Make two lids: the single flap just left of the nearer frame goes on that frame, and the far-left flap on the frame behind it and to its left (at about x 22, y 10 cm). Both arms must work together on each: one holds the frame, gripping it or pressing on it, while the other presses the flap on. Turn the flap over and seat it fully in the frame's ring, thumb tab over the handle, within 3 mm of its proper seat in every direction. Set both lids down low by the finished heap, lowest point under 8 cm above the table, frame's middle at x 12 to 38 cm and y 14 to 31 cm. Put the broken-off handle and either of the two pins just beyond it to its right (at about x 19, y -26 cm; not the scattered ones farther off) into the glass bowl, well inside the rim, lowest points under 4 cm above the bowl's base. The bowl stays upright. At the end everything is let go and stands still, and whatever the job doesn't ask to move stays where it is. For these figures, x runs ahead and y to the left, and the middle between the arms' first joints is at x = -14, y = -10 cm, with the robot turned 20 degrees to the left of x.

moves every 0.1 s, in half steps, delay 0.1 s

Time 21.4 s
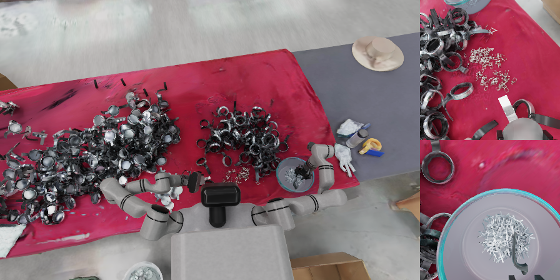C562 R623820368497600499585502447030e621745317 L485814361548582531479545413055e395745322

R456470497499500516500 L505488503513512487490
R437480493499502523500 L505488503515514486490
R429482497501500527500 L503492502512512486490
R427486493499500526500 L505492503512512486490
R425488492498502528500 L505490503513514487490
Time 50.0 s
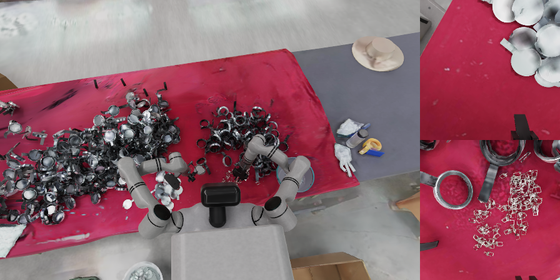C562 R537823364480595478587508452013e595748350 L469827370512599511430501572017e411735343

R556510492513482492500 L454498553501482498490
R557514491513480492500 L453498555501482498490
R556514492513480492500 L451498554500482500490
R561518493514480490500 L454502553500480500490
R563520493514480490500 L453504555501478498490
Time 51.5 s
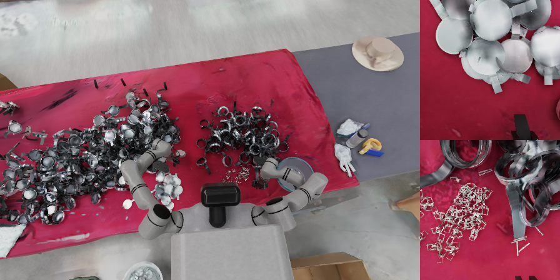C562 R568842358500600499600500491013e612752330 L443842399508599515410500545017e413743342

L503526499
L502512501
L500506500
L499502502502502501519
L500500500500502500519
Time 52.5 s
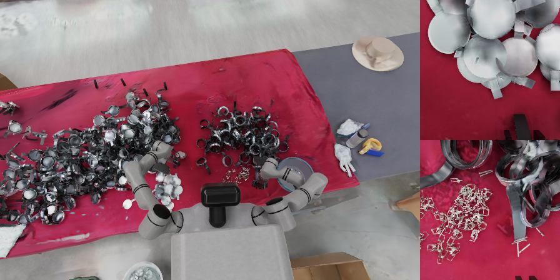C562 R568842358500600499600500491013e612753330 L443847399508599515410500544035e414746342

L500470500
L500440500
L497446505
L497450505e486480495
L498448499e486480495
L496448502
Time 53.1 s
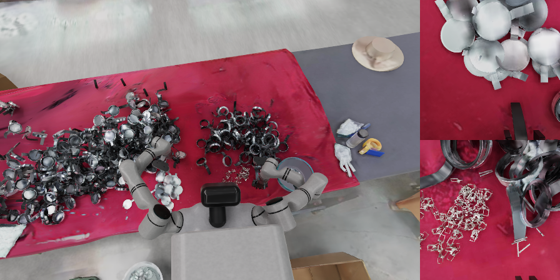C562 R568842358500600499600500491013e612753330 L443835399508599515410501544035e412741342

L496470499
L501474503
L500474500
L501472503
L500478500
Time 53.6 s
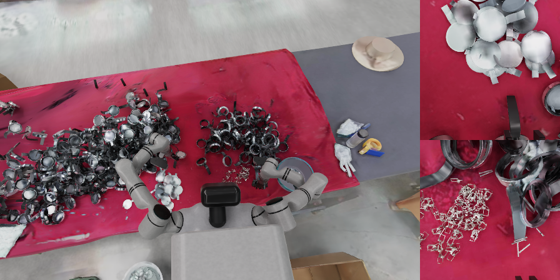C562 R568842358500600499600500491013e612753330 L443827399508599515410500544035e410737342

L500482500
L500484500
L500486500
L500486500
L500486500
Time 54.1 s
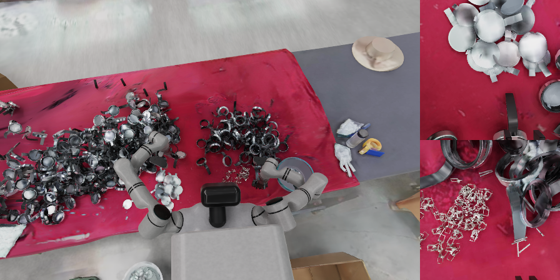C562 R568842358500600499600500491013e612753330 L443824399508599515410500544035e409734342

L502488501
L503492499
L501496498
hold
hold
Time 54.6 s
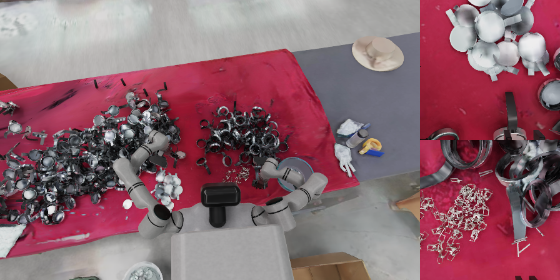C562 R568842358500600499600500491013e612753330 L443822399508599515410500544035e409733342

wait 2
R501504503
R501508506
R501510506
R499510504500498500500
R498510506
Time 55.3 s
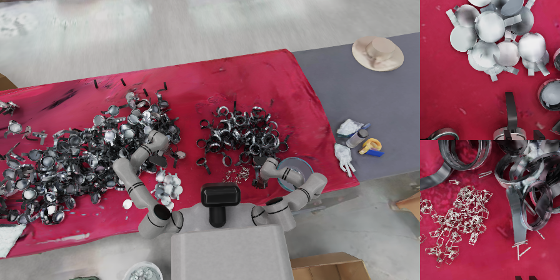C562 R569844359500600500600500492013e612753331 L443822399508599515410500544035e409733342

R498510506
R500510507
R500510507
R500510507
R498510506
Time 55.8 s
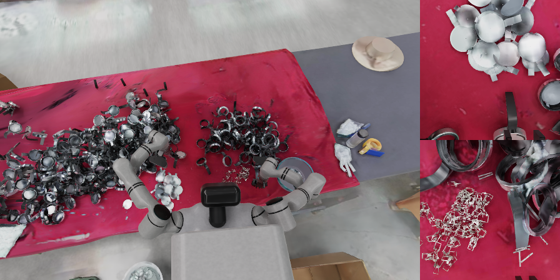C562 R569846361500600500600500492013e611755331 L443822399508599515410500544035e409733342

R498510506
R500510507
R500510507
R499510504
R498510503
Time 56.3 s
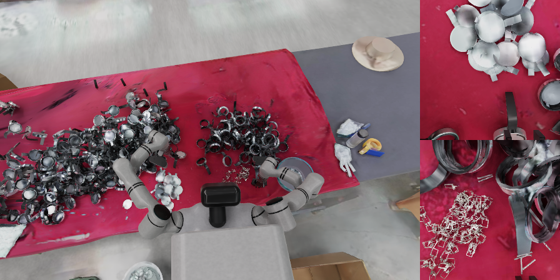C562 R569849362500600500600500492013e610756331 L443822399508599515410500544035e409733342

R499510502
R499512502
R500510500
R499508497
R501506498
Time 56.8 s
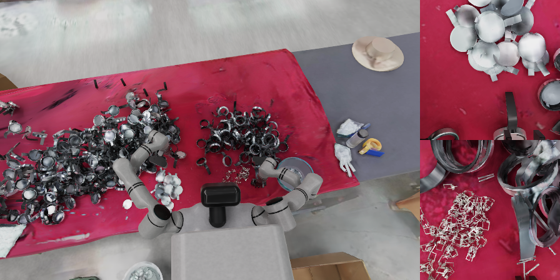C562 R569852363500600500600500492013e609757331 L443822399508599515410500544035e409733342

R500506500
R500506500
R498506499
R499506497
R501506498
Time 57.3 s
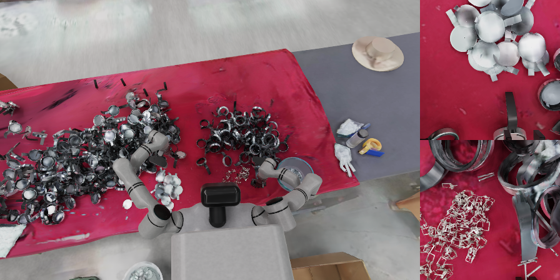C562 R568853363500600500600500492013e608758331 L443822399508599515410500544035e409733342

R500500500
hold
R500498500
hold
R501502498
R501506498
R499506497500500500495
R499506497500500500495
R504506498
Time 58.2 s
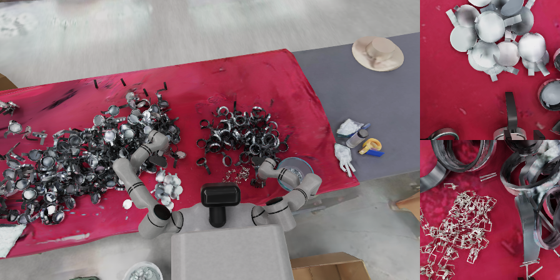C562 R568853363499600500600501492006e608758331 L443822399508599515410500544035e409733342

R504506498
R504504498
R505504496498500499505
R505504496498500499496
R505504496
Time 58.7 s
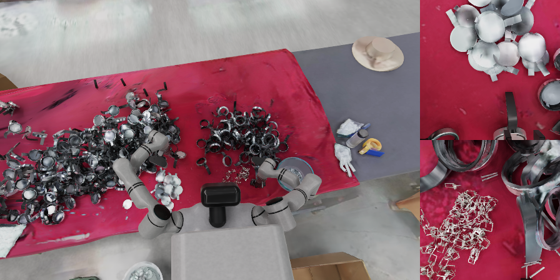C562 R568854363499600500600501493001e608758331 L443822399508599515410500544035e409733342

R507502497
R507502497
R507504497
R505482496
R507462497
R501438481
R500430461
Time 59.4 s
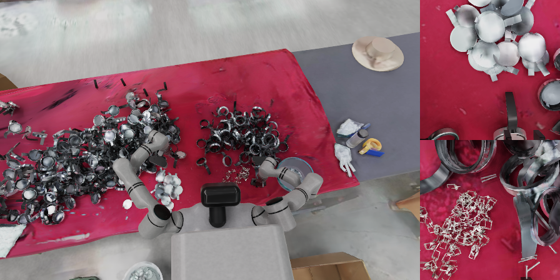C562 R568849362499600500600501492001e609756331 L443822399508599515410500544035e409733342

R504458469
R510488490
R505498496
hold
hold
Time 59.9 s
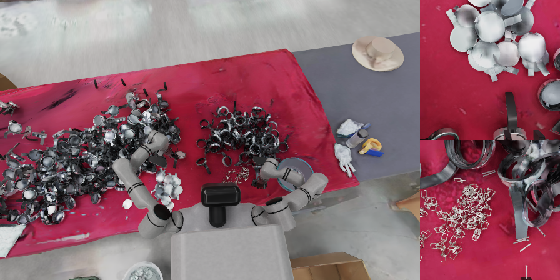C562 R568842358499600500600501493001e612752330 L443822399508599515410500544035e409733342

hold
hold
hold
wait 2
R511472505500506500500 L491502492498490499528
R520444509500510500500 L485502483498478499528
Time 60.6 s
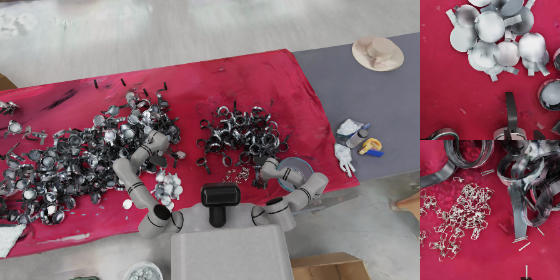C562 R568840358499600499600501492001e613751330 L443822398508599515410501543040e409733342

R526438511501510498500 L481502478497474501519
R535442512501510498500 L479502478497474501505
R543444515501512498500 L475502476496472499500
R541456514501512498500 L478502480496476499500
R552472516498516499500 L479502478496474499500
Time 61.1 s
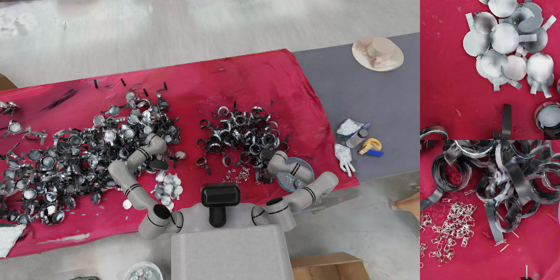C562 R575826361499600500598501482001e617742329 L438822393505599514402502520063e405732339

R563480521498522499500 L478500472496470499500
R551486518501518498500e511492481 L480500479497478501500
R546494517501516498500e509500480 L482500483497480501500
R560500519500518500500 L482502480497474501500
R563500521500518500500 L480502479496476499500
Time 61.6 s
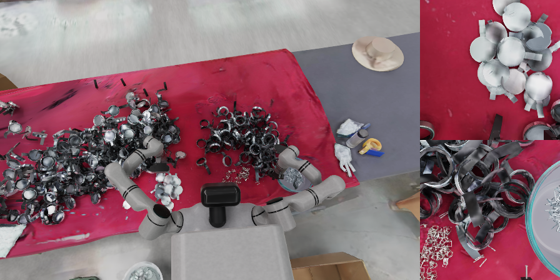C562 R589822366500600500594500467001e620738324 L434822387503599511400503498063e402732336

R563502521500518500500 L479502478496476499500
R565502525500518500500 L480500476496472499500
R563502524500516500500 L481500478497476501500
R561504525502514501500 L482502480498476499500
R564506527502514501500 L479502478498474499500
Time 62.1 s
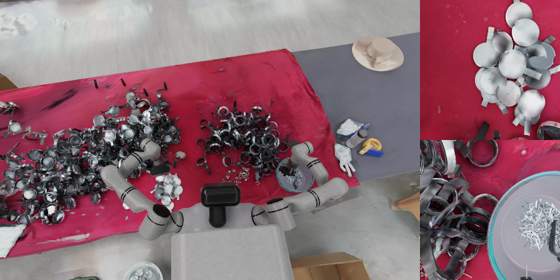C562 R605823371500600500589500454001e622736322 L429823382501600508403503475063e399731332

R563506524501514498500 L480502479496474499500
R532502517501508498500 L478502475496470499500e488506482
R504502508 L473504472496464499500
R498502503 L465506466493462500500
L467506467494462498500
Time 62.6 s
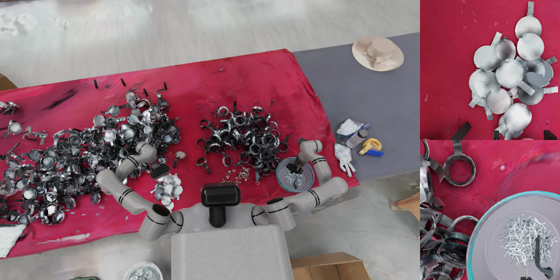C562 R615823375501600500585500447001e621736323 L424824375500600505414503449063e395731328

L467506467496462499500
L467508467496462499500
L465508469496462499500
L465508466496462499500
L462510464498462499500
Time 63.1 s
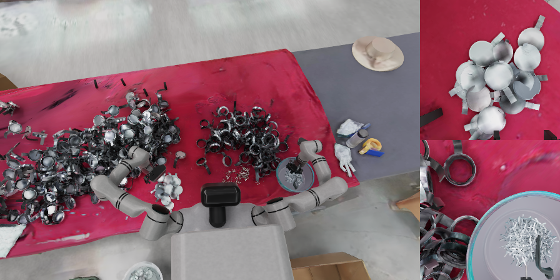C562 R615823375501600500585500447001e621736323 L415825367500600500437500423063e392730321

L459510464500462500500
L454512464500462500500
L456514465500462500500
L453516463500460500500
L454516464500460500500
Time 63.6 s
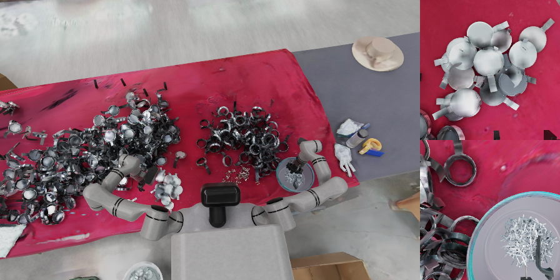C562 R615823375501600500585500447001e621736323 L405828358500600500467500406063e387729311

L453516463500460500500
L452516464500460500500e491508457
L449518465499460502500e494510459
L450520460499460502500
L453520463500462500500
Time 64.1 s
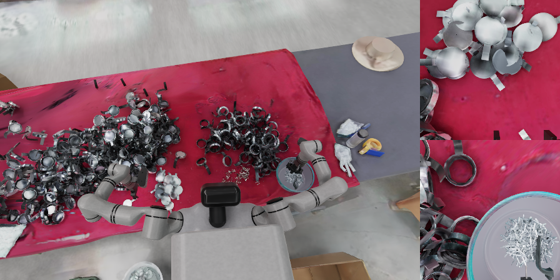C562 R615823375501600500585500448001e621736323 L393832349500600500502500400063e385730301

L449518465500460500500
L451518466500460500500
L452518464500460500500
L471510478500476500500
L475510480500480500500
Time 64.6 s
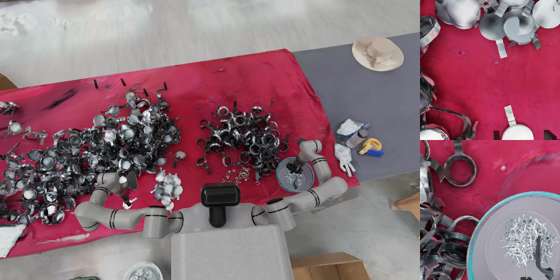C562 R615823375501600500585500448001e621736323 L381837340500600500534500406063e385730294

L472510484501476498500
L468512476500474500500
L486508488500484500500
L488508492500488500500
L487508491500488500500
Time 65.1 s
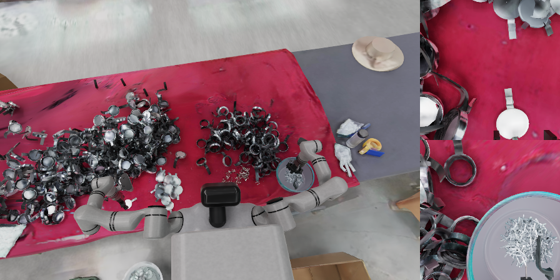C562 R615823375501600500585500448001e621736323 L376839336500600500549500413063e385731291

L485506490500488500500
L488506492500488500500
L490506493501490498500
L492506494501492498500
L492504494500490500500
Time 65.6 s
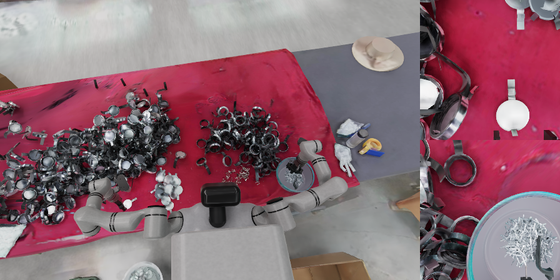C562 R615823375501600500585500448001e621736323 L373840334500600499556499417063e385731290

L492504494500490500500
L495504497
hold
hold
hold
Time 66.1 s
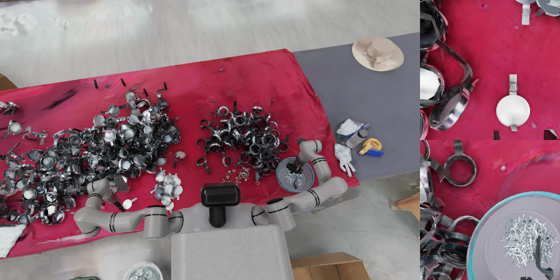C562 R615823375501600500585500448001e621736323 L371840333500600499560499420063e385732289

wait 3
L502504504
L504510505
L504510505
L505510503
L507510505502502501500
L505510503
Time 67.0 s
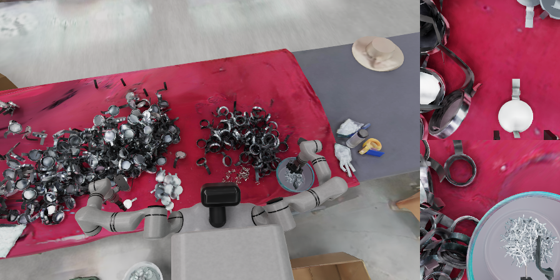C562 R615823375501600500585500448001e621736323 L372842334500600500560500420063e385734290

L506512502
L505512503
L507510505499502502500
L507510505
L508512506
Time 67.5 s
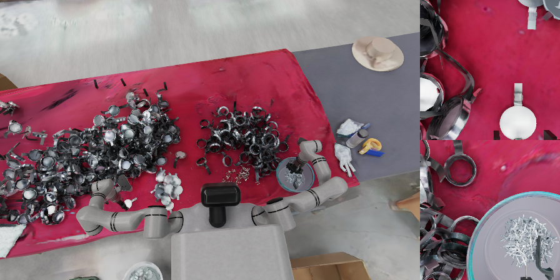C562 R615823375501600500585500448001e621736323 L374845335500600500560500420063e385735291

L507510505
L503512502
L502514501500502500500
L502512501
L500512500
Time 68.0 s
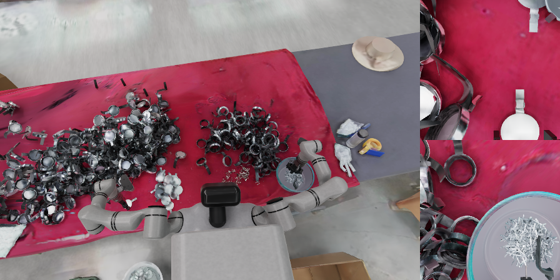C562 R615823375501600500585500448001e621736323 L375848337500600501559501419063e385738292

L500514500
L499512497
L501508498
L499508497
L499508497
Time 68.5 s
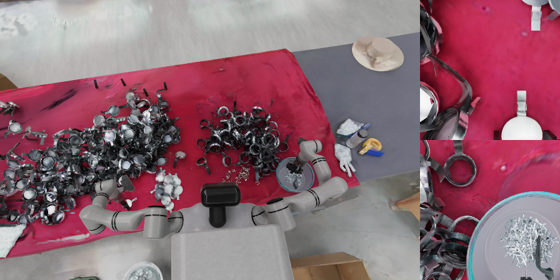C562 R615823375501600500585500448001e621736323 L375850337500600501559501419063e386739293

L498510499
L498510499
L501508498
L501508498
L498510499
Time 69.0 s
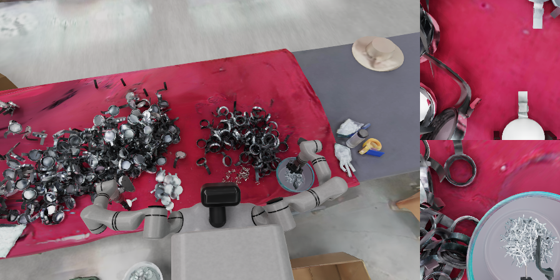C562 R615823375501600500585500448001e621736323 L375852337500600501559501419063e386741293

L500500500
L500500500
L500498500
hold
L499498497500500500475
